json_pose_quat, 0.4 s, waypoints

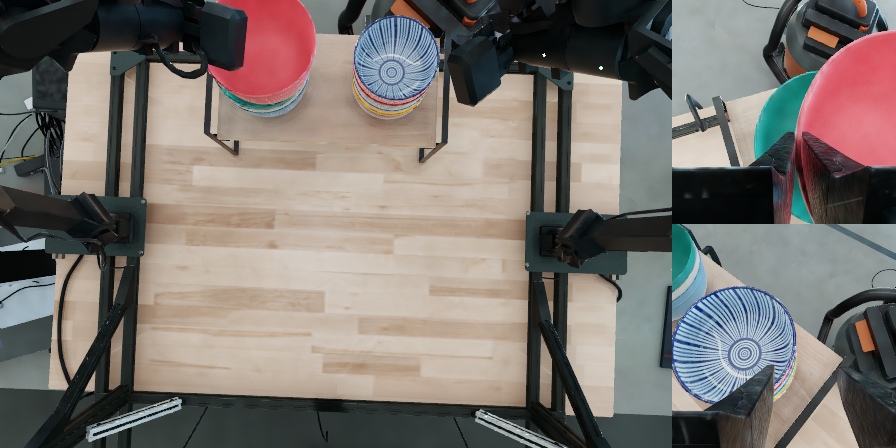R 260 -169 350, 48 45 -75, 64 -77 -5, 35. L 271 177 334, 47 -28 -84, -32 -94 13, 3. Camera 3 -6 799, 2 1 -100, 3 -100 -1
{"right": {"position": [0.260, -0.169, 0.350], "rotation": [0.143, -0.883, -0.310, -0.323], "gripper": 0.035}, "left": {"position": [0.271, 0.177, 0.334], "rotation": [0.107, 0.947, -0.141, 0.267], "gripper": 0.003}}

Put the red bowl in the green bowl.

{"right": {"rotation": [0.143, -0.882, -0.310, -0.323], "gripper": 0.036}, "left": {"position": [0.289, 0.190, 0.278], "rotation": [0.108, 0.948, -0.142, 0.264], "gripper": 0.000}}
